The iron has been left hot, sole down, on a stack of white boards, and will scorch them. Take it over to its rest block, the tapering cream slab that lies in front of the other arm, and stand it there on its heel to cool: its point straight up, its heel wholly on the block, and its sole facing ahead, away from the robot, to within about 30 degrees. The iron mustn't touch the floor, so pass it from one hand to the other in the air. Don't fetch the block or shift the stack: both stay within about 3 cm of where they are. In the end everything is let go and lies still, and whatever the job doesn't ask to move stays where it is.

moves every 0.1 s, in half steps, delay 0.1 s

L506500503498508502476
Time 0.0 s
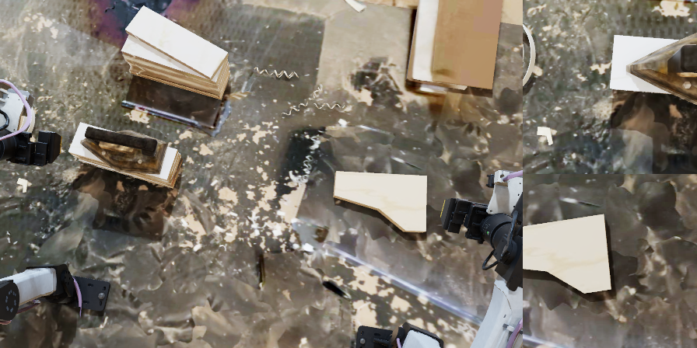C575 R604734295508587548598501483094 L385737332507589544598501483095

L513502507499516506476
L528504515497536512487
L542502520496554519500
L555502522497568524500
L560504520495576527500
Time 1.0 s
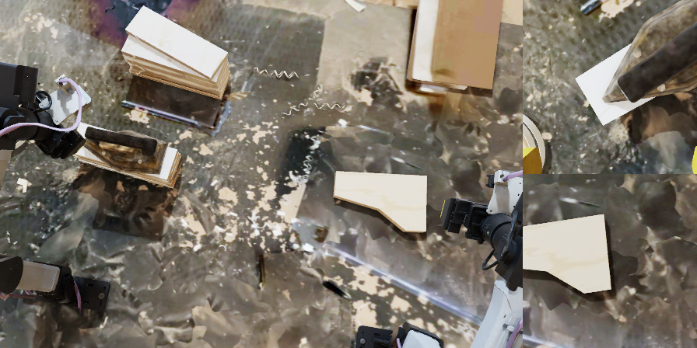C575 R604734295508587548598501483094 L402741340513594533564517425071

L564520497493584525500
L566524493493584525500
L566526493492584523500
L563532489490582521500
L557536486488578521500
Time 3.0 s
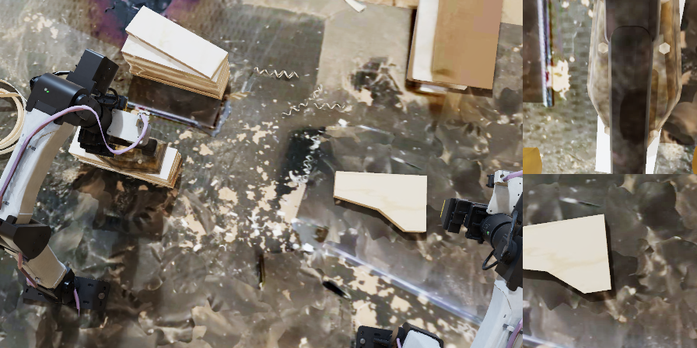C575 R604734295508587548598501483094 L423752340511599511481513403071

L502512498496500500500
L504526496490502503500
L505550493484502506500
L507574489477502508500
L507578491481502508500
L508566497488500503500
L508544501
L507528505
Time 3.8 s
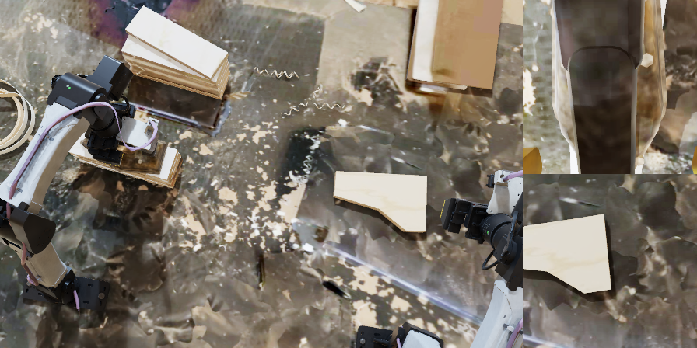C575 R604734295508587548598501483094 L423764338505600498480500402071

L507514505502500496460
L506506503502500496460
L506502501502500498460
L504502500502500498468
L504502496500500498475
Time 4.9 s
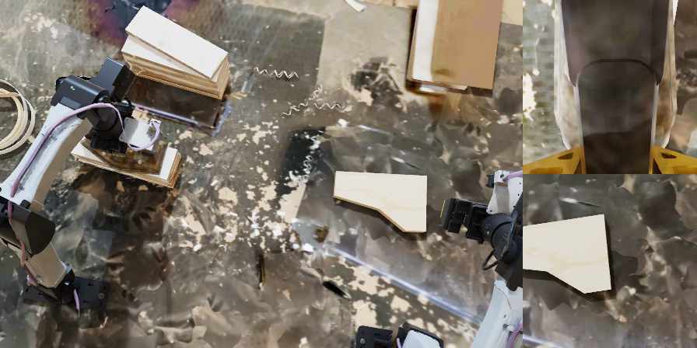C575 R604734295508587548598501483094 L424767339506600500480501402026

L504494500502500498490
L504486502506500495490
L506462503509500493490
L507440505515500490490
R499500506 L511408511525498485490
R497500510502504500500 L514378519534496480490
R494500523504508500500 L526354536549484473490
R490498537508512499500 L535344549559474466490
R484496556512516501482 L542344554562462459490
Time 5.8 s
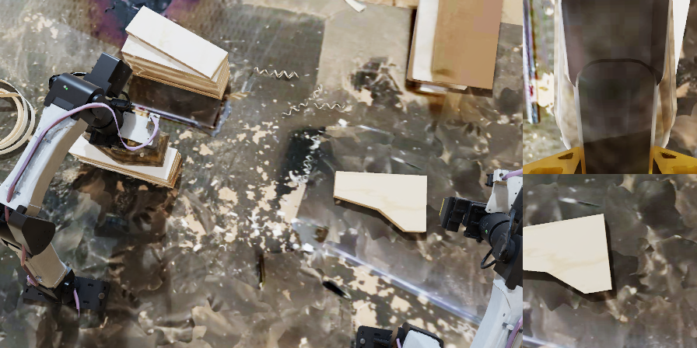C575 R603734296508588548598501481094 L426760341510599507482509402026

R479494571516522502482 L546336560566454453490
R472490583523528504490 L551328569567448445490
R465486592527532505500 L554318575568444439490
R459482593531534507500 L556312579567442433490
R455480593533536511500 L558306578567440429490
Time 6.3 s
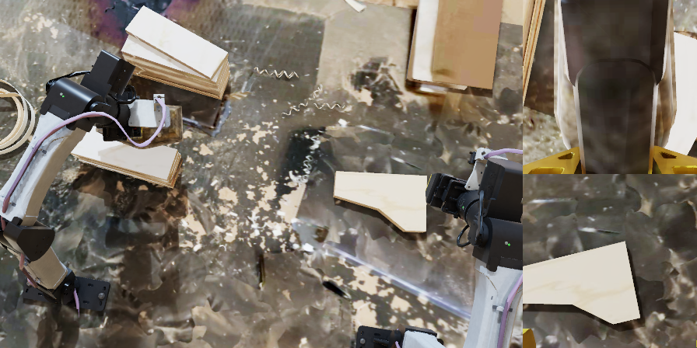C575 R595735308511584553596505473077 L435751347520595525509523403026

R451478588537538512500 L560298576564440423490
R446476584538538514500 L562288576566440419490
R440474579538536518500 L564280574563442413490
R438470577540534520500 L566274574565442409490
R435470571541534524500 L566270572563444405490
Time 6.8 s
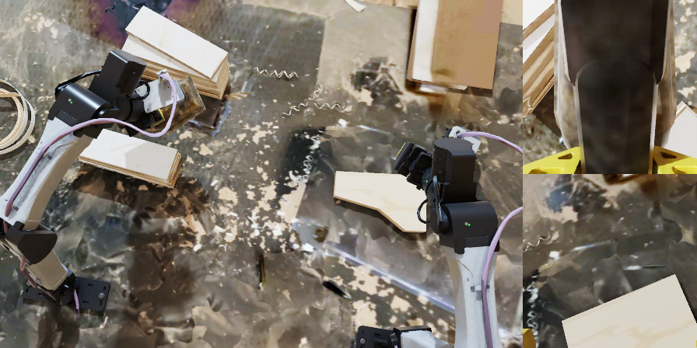C575 R581734322514576564590518460077 L445746352528588539546523414026

R430468566539532526500 L566266572560444401490
R428468560539530528500 L565264568558446398490
R425468554537530530500 L565264566555448394490
R425466548538528532500 L567266563553450392490
R424466542538528532500 L567268561551452390490
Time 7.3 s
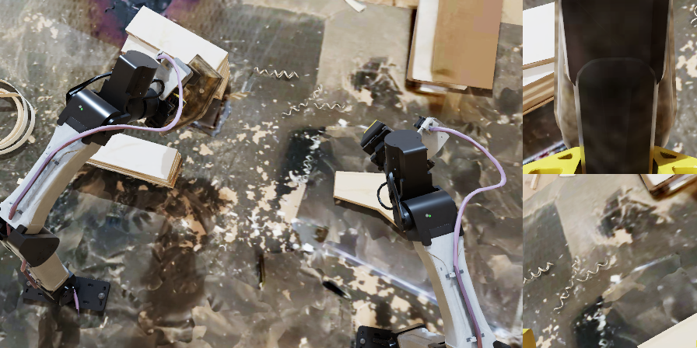C575 R565732331512566574580538454077 L456739357538577551575506434026

R424466538536526535500 L566274557549454388490
R423468532536524535500 L566276553545454387490
R424470528534524537500 L564276552542456385490
R424470522532522539500 L563270550542458381490
R423470518532522539500 L563270550542458379490
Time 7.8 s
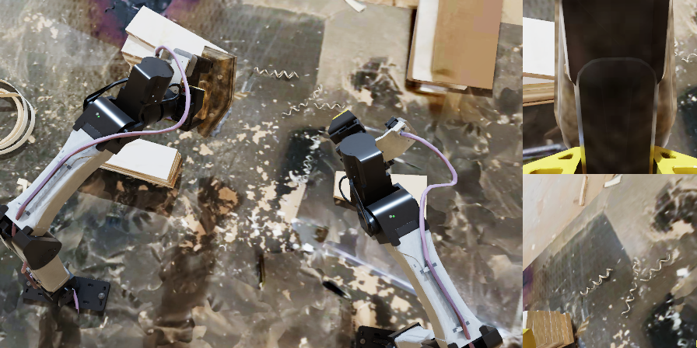C575 R547729335508555583566560454077 L467738358545569557588476459027

R423472514530520539500 L563270548540460377490
R423474510528518541500 L563268546537462375490
R422476508526518541500 L563268544535462374490
R424476504527518543500 L562270540533464372490
R426478500525516544500 L562272538533464370490
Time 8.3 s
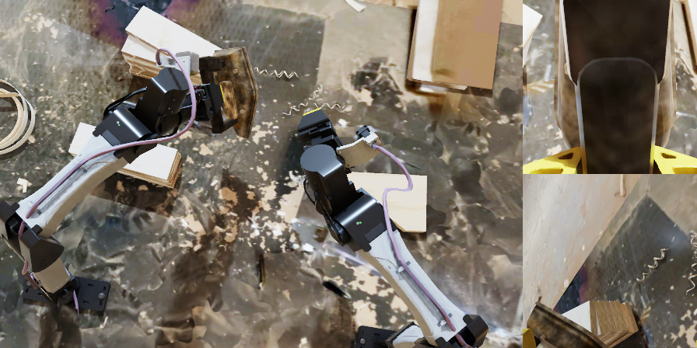C575 R530727335503545590547578460077 L477740359551560561582445486026

R427476495525516544500 L560276534529466368490
R429476493523516546500 L557274530529466368490
R431480493521514544500 L555274528526468367490
R433482493518512542500 L553270527526468365490
R443482496518512540500 L551270525524470363490
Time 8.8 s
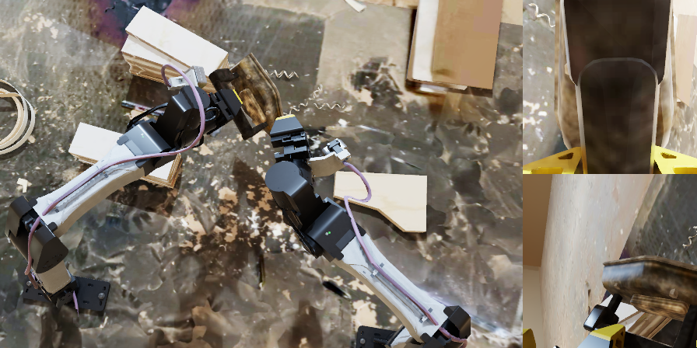C575 R514726332497535594525591467077 L486749357556555562561422514026

R449482497516512537500 L549270523522468361490
R460482502515510533500 L542266522524470367490
R468484505513510527500 L540264522527472373490
R479482510510508521500 L535258523532476380490
R487484513510506515500 L531250527539480389490
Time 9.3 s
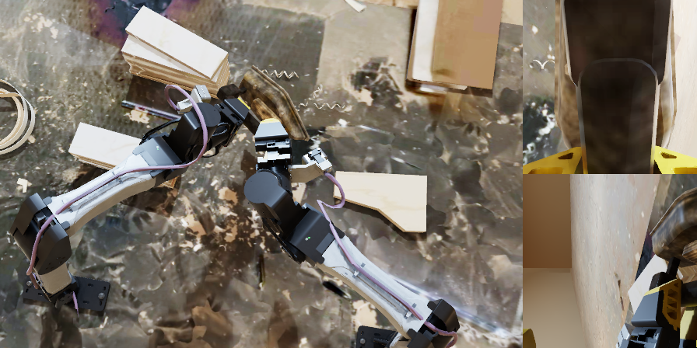C575 R505727331494529595508595471077 L492757354559551563535414537026

R491482511509504511500 L522236534548482399490
R495476509509504509500 L516226539555482408490
R497478506507504507500 L514220541559484411490
R496482504507504505500 L512220539560486415490
R498482504507504505500 L512224537560488417490
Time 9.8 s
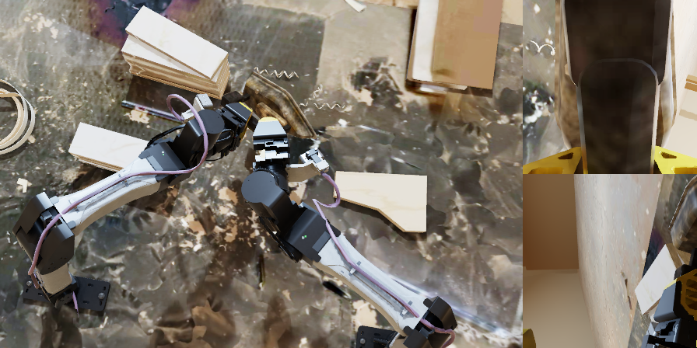C575 R504727332494528596504596472077 L493759353560549563524414544026

R498482504507504505500 L512228535560488421490
R498484504504504504500 L511232533558488424490
R496486502 L511240529557490426490
R498490500 L513252525555494428490
R498496498 L512270517553498434490
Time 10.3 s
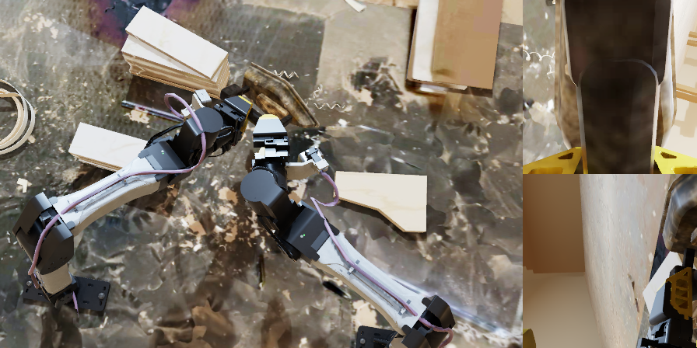C575 R504725333496526597502597474077 L494753356560542568516410541026

L513300511548500441490
L513338509541502450490
L515382510534502458490
L515422510527502467490
L517448506520502476490
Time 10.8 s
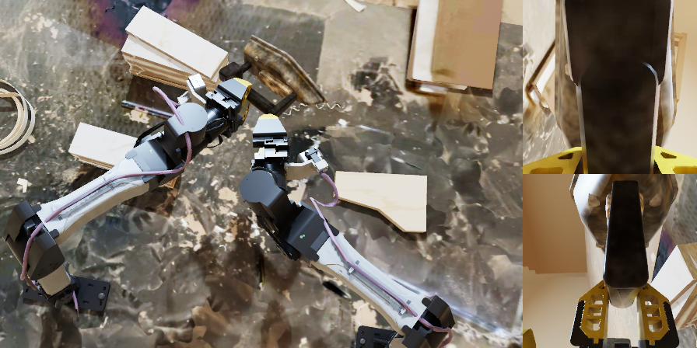C575 R504724333496525597501597475077 L494731357564521574499404528026

L515460507518502480490
L513464507516502480490
R500504500 L511464507514502482490
L513466507514502482490
L513468505514502482490
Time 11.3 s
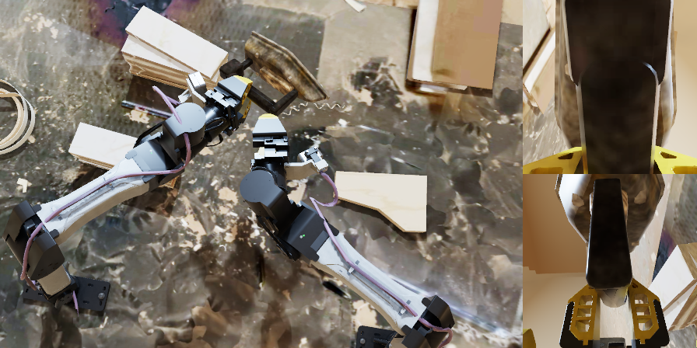C575 R504724333496525597501597475077 L494729357565518574497404526026

L513466505514502482490
L511466507514502482490
L509464507514502482490
L507460505514500482490
L506452501516500480490
L504444502516500480490
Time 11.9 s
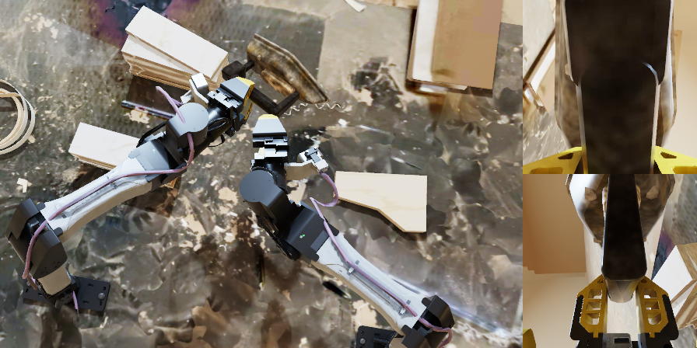C575 R504724333496526597501597474077 L495732358565520573499404528026

L502440504518500478490
L502438504518500478490
L504438504518500478490
R501506510 L504436504518500478490
R500512518500498500500 L504438504518500478490
R502522542498496500500 L504438504518500478490
R498528559496494502500 L504438504518500478490
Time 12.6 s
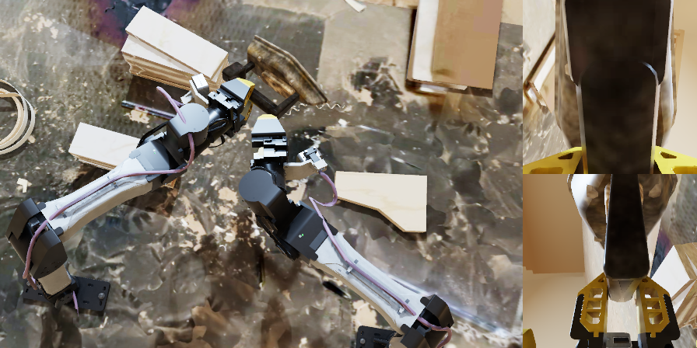C575 R503726334495526596502596474077 L496733358565521573499404528026

R501526570 L502438504518500478490
R497516569500494504500 L504438504518500478490
R491504553504494504500 L504438504518500478490
R490494543505494506500 L504438502518500478490
R493488533506494503488 L504438504518500478490
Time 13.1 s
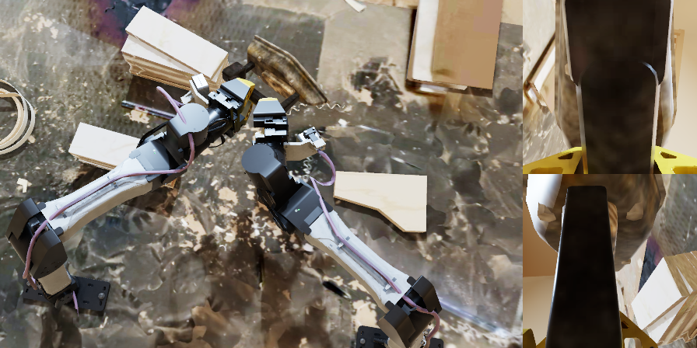C575 R504733345495530595502595470077 L496733358565521573499404528026

R497486524506496503488 L504438504518500478490
R498486518506496503460 L502438504518500478490
R497486512504496504460 L504438504518500478490
R497486510504498502460 L504438504518500478490
R499498508502498500471 L504434504518500476490
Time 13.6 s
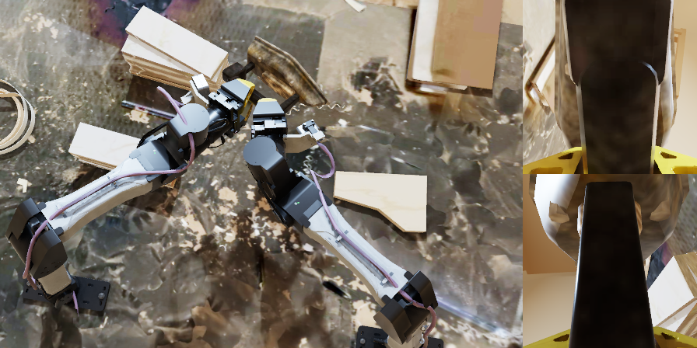C575 R503732348494529596500596471028 L496733357566521573500404528026

R499500506502498498475 L502434504518498478490
R501502506502498498475 L504434504518498478490
R499502506502498498475 L502434504518498478490
R498500504 L503436506518498478490
R498502504 L503436506518500478490
